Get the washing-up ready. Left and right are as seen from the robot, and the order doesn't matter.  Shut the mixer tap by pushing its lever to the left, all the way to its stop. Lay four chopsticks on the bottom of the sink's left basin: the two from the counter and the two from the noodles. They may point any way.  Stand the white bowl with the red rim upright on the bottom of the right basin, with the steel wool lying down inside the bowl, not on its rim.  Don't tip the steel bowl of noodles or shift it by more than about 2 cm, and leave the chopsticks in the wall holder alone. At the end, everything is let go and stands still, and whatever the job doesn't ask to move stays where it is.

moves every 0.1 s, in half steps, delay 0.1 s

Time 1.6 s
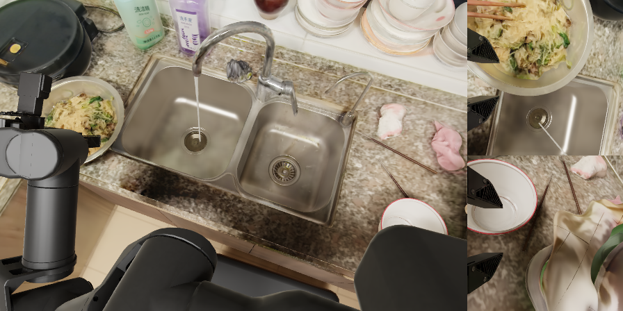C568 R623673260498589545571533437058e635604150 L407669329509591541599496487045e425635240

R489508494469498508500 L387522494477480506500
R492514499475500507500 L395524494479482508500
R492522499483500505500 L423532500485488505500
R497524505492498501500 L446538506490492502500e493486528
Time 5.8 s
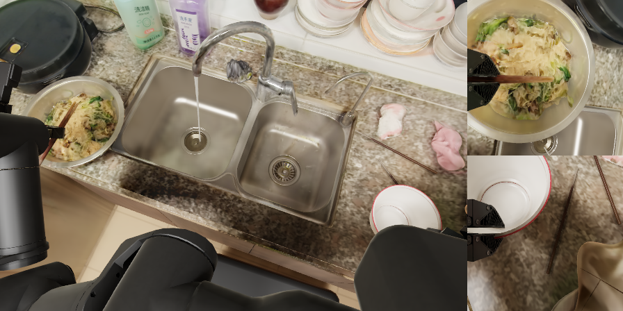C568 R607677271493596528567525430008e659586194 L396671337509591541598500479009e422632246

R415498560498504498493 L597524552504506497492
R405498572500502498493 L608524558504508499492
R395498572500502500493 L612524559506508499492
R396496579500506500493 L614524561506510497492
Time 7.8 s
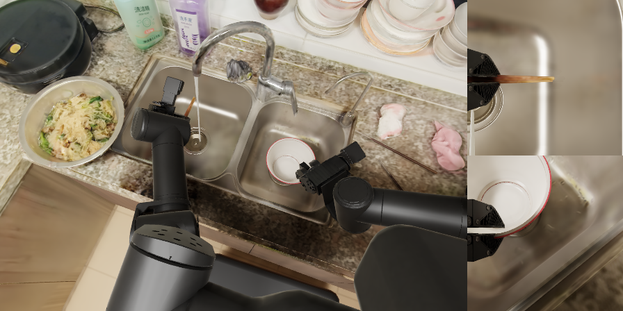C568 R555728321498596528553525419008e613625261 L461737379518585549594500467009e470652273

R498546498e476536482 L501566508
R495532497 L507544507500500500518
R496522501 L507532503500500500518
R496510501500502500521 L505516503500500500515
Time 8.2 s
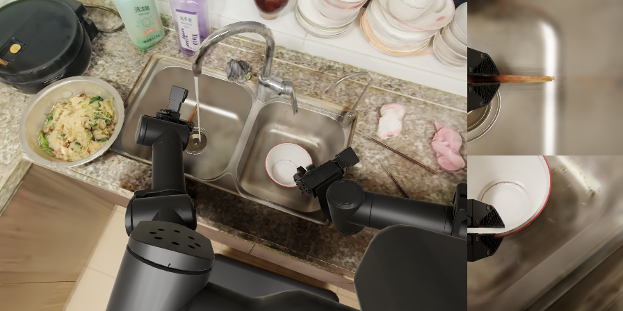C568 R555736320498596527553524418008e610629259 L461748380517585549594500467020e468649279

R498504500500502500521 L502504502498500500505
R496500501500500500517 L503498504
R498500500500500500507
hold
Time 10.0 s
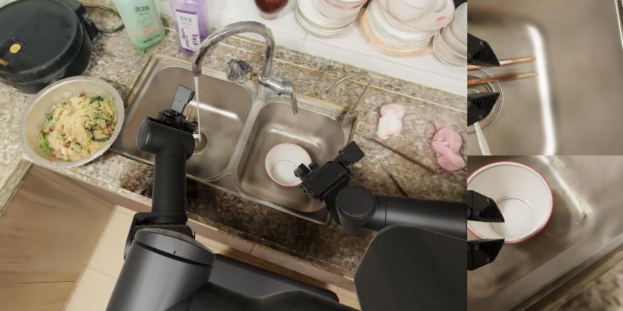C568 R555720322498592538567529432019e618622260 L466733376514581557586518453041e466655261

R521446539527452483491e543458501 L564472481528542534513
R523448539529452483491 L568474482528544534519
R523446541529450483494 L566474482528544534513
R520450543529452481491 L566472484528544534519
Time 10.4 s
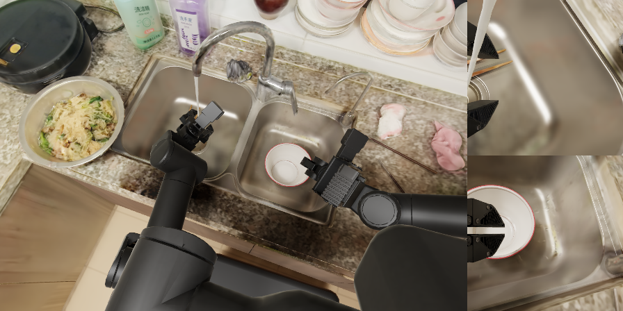C568 R558709330491583555590531468006e625612261 L478726374514571570561550438062e459656250

R519450551529452481495 L566472484526542532514e452486480
R510456555529450483500 L565468501526542532519e454482504
R510456565531452482500 L562464517528542534514
R508462568529454481500 L555456547528540532519
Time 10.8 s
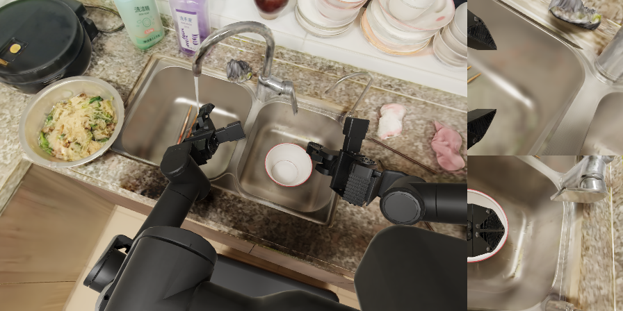C568 R558699342477570567597522510000e628602263 L491719375520559578526574438083e451653251

R502462571529452481500 L547452569526540530514
R496466570527456483500 L539444593525536528518
R494472566523464484500e486492511 L536446599525534526512
R483482552516474489500e482504511 L532454590518526521508
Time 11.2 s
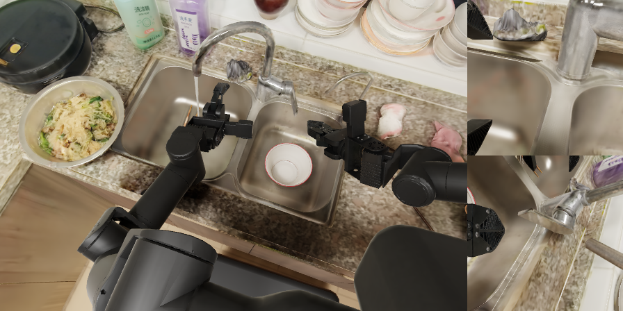C568 R556692355463560570590505544000e626597266 L500709391530550581493586450103e449649263

R475486543511482494500 L524466577511518516500
R465496522506490497500 L524478557506512509500
R465500510 L516488544501504504500
R465504496 L516496534496502503500
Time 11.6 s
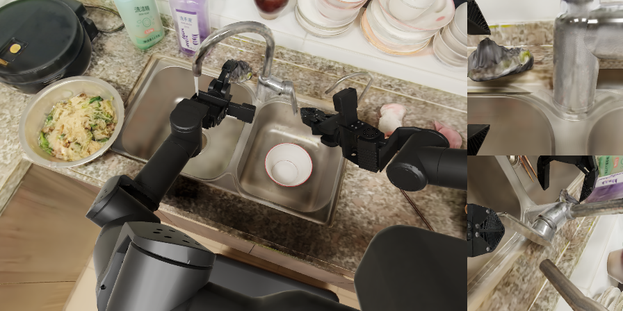C568 R550690362459557571586500550000e622598268 L503705404533549581481587455106e452645276

R466502492 L519498529
R465500488e497518496 L516496523498500500500
R465500486e499520496 L516498520
R472500489 L512500510
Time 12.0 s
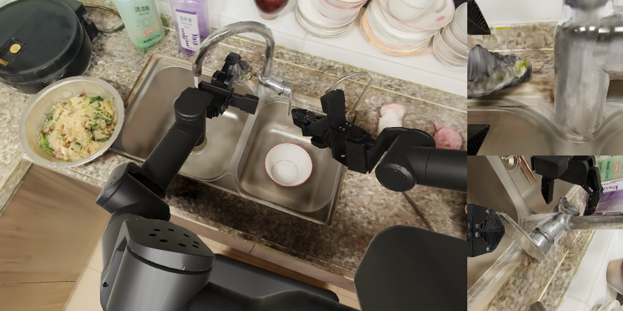C568 R545690360459558571587500550000e620600269 L505704409532551580480586453106e456643281

R474500490 L507500503
R474500492 L506500497
R479500494 L508500499
R482500493e501512496 L506500499
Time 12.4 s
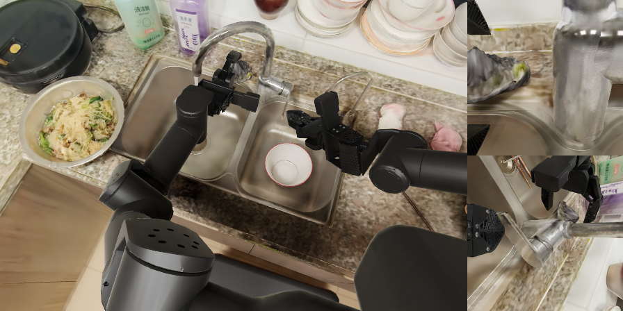C568 R542691360460558571587499549000e619601269 L505704410533551580480586453106e457643282

R482498493e503512495 L506502497
R483496495 L506500497
R483496495 L504500499
R483496495
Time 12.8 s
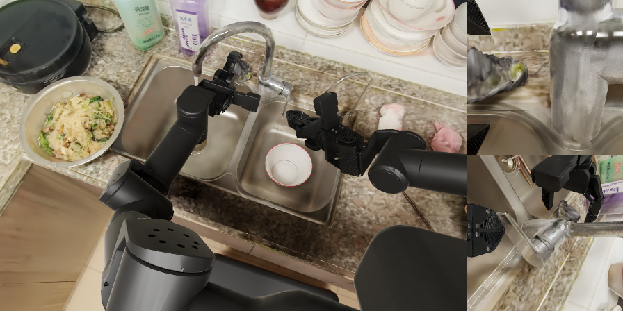C568 R542691360461558571587499549000e620603268 L506704409533551580480586453106e457643282

R483494495
R483494495
R483494495
R499492484500496502504 L502508498
R515490473 L504520497
R546484459500502502514 L503530495498500500495
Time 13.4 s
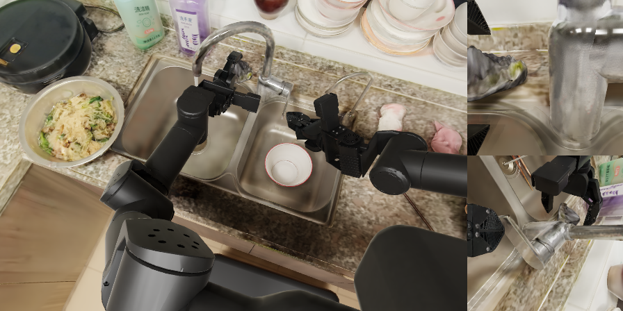C568 R542690357458557571586500551000e623602266 L506706409533550580481586453106e458643282

R568482449502508500508 L503532495498500500495
R578476433504512501513 L501522494498500502488
R578470423506514501508 L499516492498500502488
R582466414506516501514 L493504485499498504488
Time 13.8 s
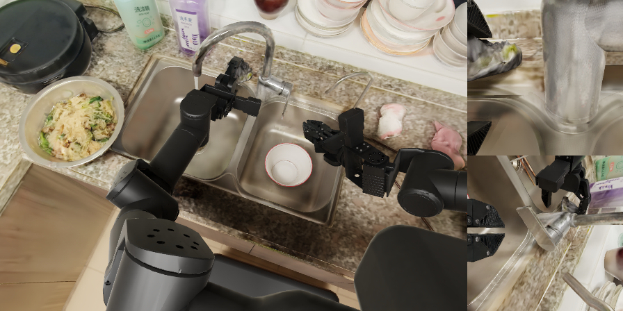C568 R557684345465554576590498543013e636598257 L507709409533551580480586453097e459644282

R580462411507518503511e577490417 L488496476497496509488
R580462411507518503516e571492410 L485490472498494511488
R580464411505518503511 L483488473501494508488
R580466411505520503516 L490484479508496499488
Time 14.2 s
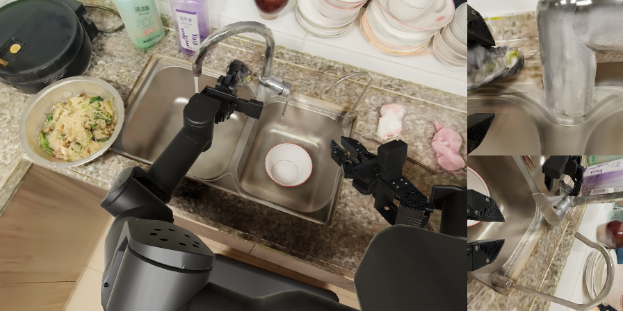C568 R573676327474549583595497532029e650596240 L506707404527552581477585453083e457646277

R580464411507520503511 L491482485515494491488
R579470407507520503524 L492482489520494486488
R581474406507522503520 L496484487519494482488
R578484403507522503531 L494490489520496486488
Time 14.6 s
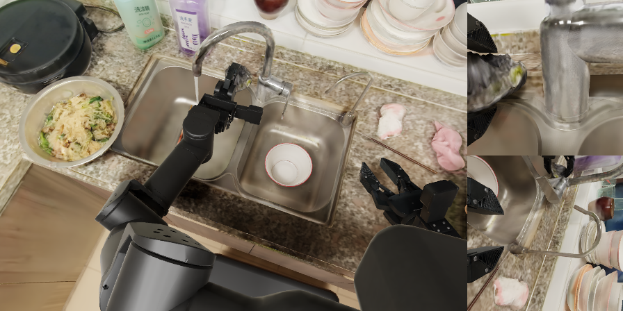C568 R590668309486543589598496518052e658594218 L505702402529538588487592464068e455648272

R575490397507524505522 L496492491523498490488
R577496395505526505531 L494498491519498493488
R577498395505524503522 L492500491517500493488
R575498399507524503532 L493498495509500496488
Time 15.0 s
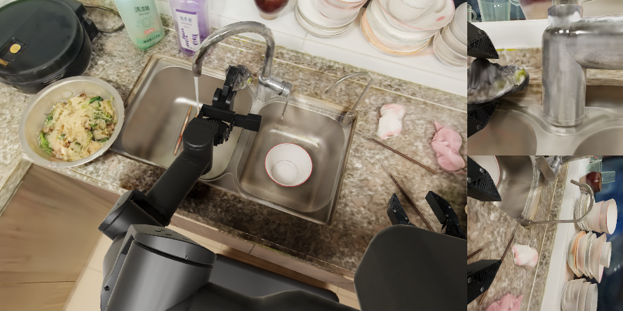C568 R607664287501535594600498500089e659593190 L505699401530520593494598480051e456650268

R572498402507524503523 L493500495502498500488
R562502416502520502515 L495494497500498500488
R552502428502516502506 L498494498500500500488
R528500461502510502500 L496492499500500500488
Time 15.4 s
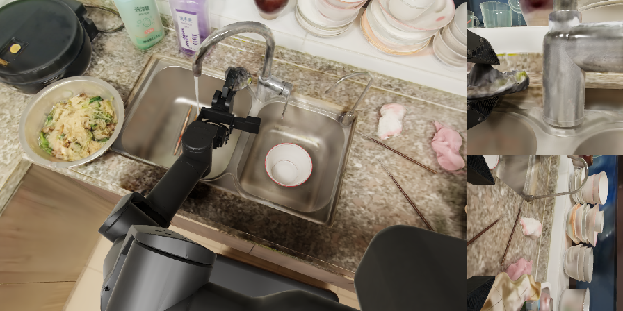C568 R617663273511530595599499488108e656591175 L505698400530520593495598481038e456650267

R509508484 L494490499500500502488
L490486492500498502488
L487482486500498500488
L485482470498500500488
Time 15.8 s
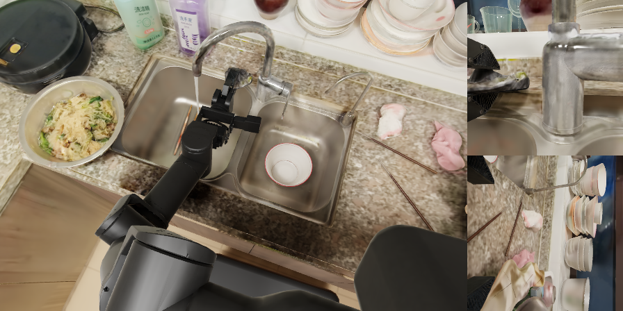C568 R618664271513531594599500486108e654590172 L504695398530520593494598481026e453650265

L479482459500500500488
L480488457500500500494
L482494458498498502494
L488494476500498502494
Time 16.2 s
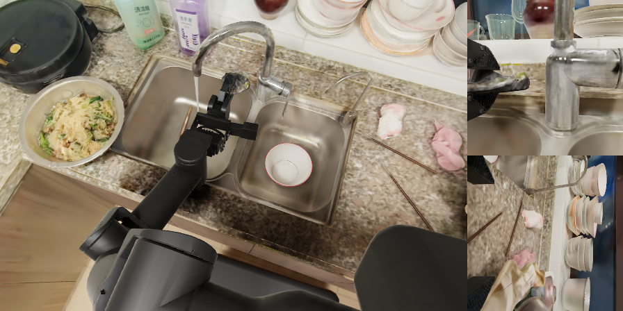C568 R618664271513531594599500486108e654590172 L501692390530520593494598481026e448650259

L492498491500500500504
L492498501
L494498503
hold
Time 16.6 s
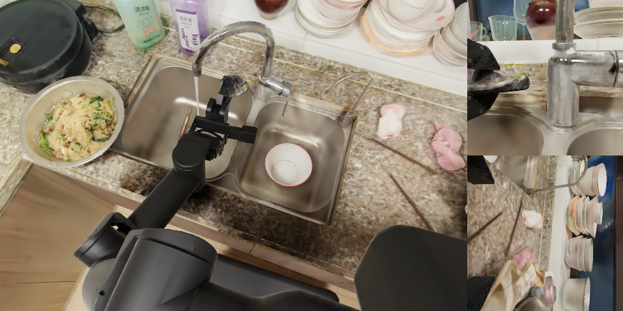C568 R618664271513531594599500486108e654590172 L501692389530520593494598481026e447650257

hold
hold
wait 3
L505492469492502503500
L510486439487506506500
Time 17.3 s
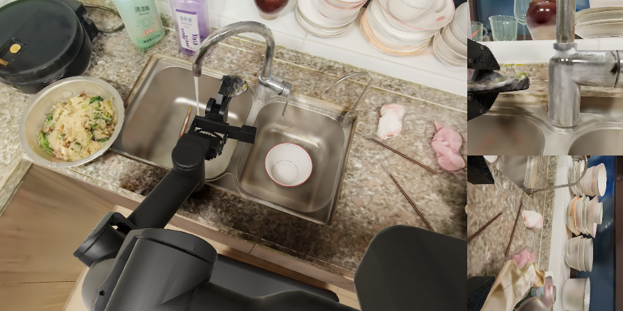C568 R618664271513531594599500486108e654590172 L501692387530523593493597478026e444649255

L518478409481510509500
L521476391476510512500
L538480384474512513500
L549490386472514513500
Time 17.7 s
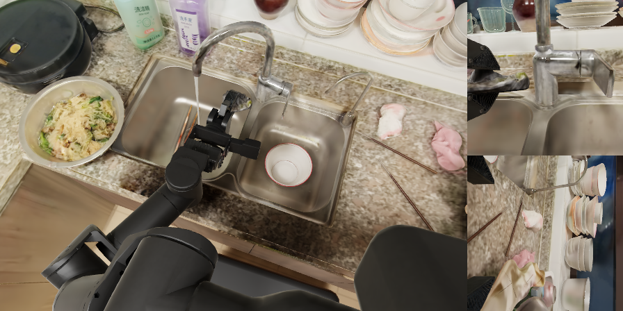C568 R618664271513531594599500486108e654590172 L505688367533541585482591462026e436645247

L568504390470514513500
L579516397468514516500
L590522403468516514500
L596522410470514513500
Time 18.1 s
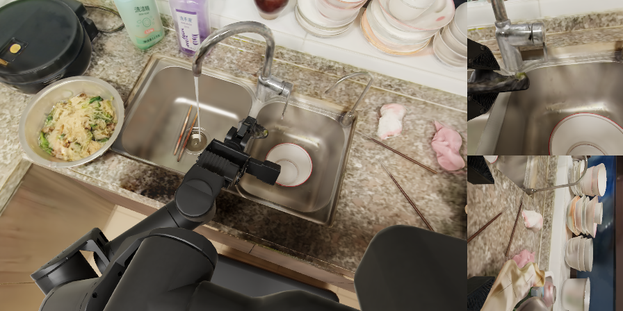C568 R618664271513531594599500486108e654590172 L519692345534565568467576444026e436645245

L593536427470512512500
L593546439471514509500
L578566470477512510500
L573580489481510509500
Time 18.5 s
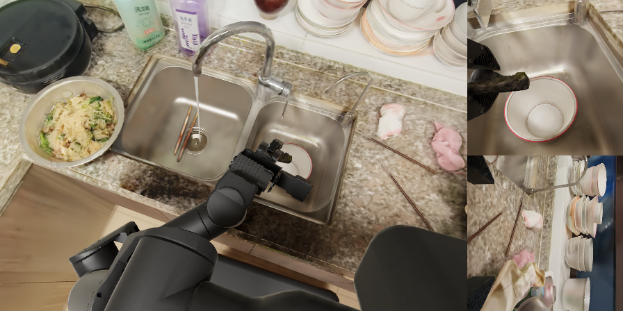C568 R618664271513531594599500486108e654590172 L536703333532580550455560434026e447651250

L556588506485506507500
L547586514491504504500
L529580517494502503500
L522572512
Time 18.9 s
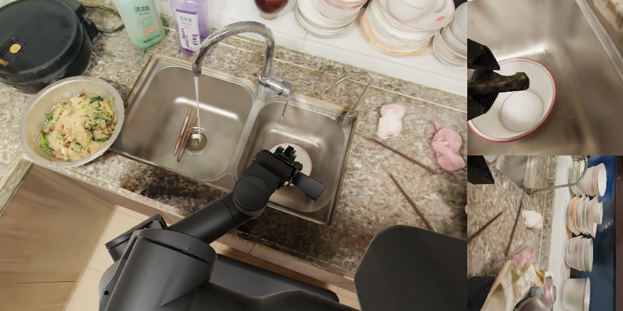C568 R618664271513531594599500486108e654590172 L545721335531585542451552431026e458655255

L514566512
L514562510
L512550508
L509540506
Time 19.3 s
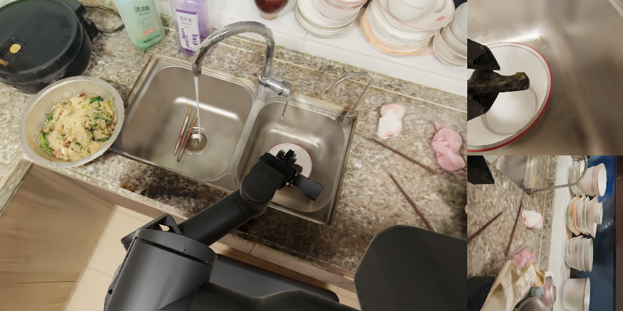C568 R618664271513531594599500486108e654590172 L546733338530585542451552430026e464656257

L509522503500500500528
L506506499500500500528
L506498499500502500521
L506498499500500500507
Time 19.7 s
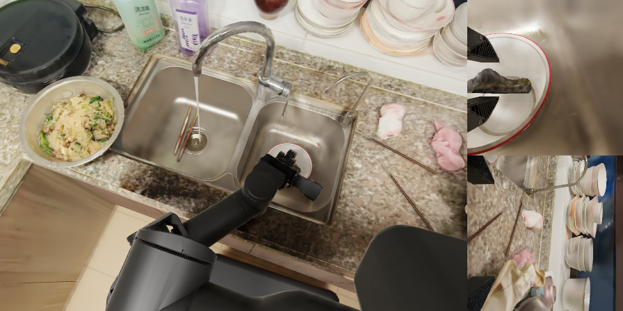C568 R618664271513531594599500486108e654590172 L547736338530586542450552430052e466656258

L504498499
L504500497
hold
hold
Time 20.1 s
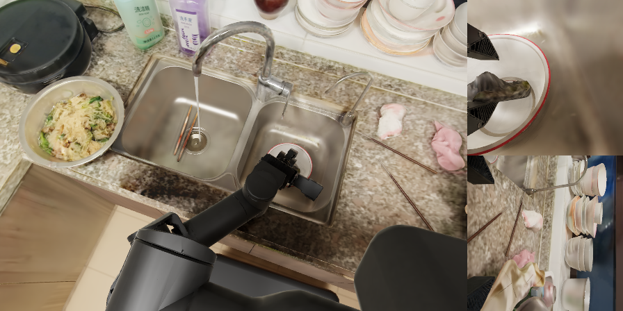C568 R618664271513531594599500486108e654590172 L547736338530586542450552430053e466656258

hold
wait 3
L497484494
L494470489
L489452486498500498500
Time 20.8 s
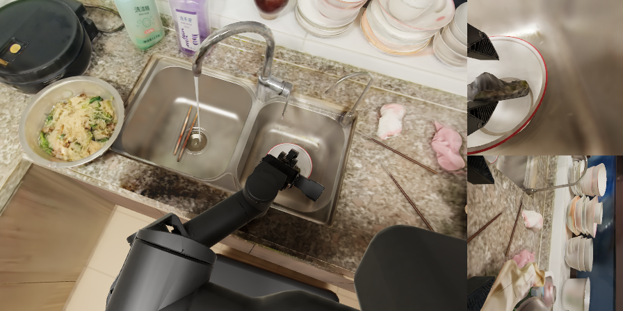C568 R618664271513531594599500486108e654590172 L547733336530586542450552430053e464656257

L488440480495498497500
L494420477488496490500
L500410467483494487500
L514400473478490481500
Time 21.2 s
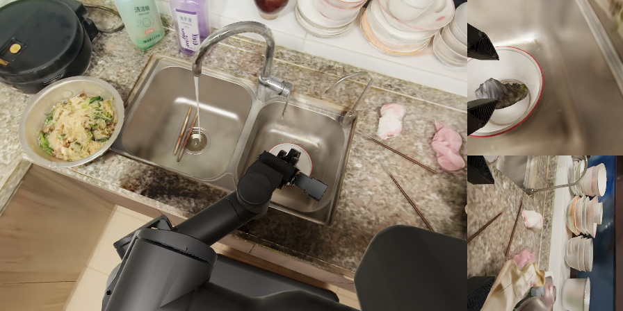C568 R618664271513531594599500486108e654590172 L546718331534587535455548425053e460656255

L531402466471490477500
L553406476471488475492
L570416481469488475492
L590428494469488473487
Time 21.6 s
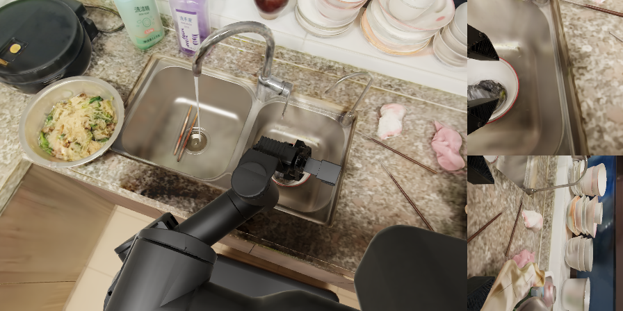C568 R618664271513531594599500486108e654590172 L556701323546587517468534412047e466656256

L602438504469486473491e575500547
L606456514469488477494e576492560
L608466523474490480500
L610480537476492482500
